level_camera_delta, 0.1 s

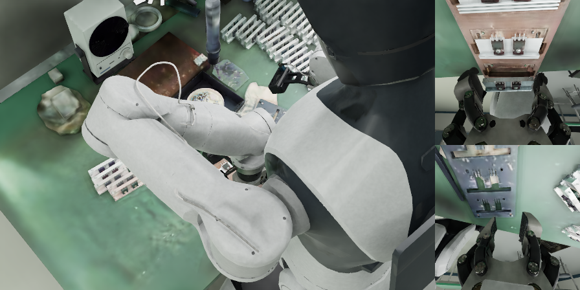R 251 1190 762, -3 100 2, 44 0 90, 44. L 77 1203 525, 5 99 -13, 79 4 61, 93. Camera 1266, 0 87 49, 100 0 0

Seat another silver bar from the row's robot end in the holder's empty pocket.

R503511496498499498499 L496502502500500501480
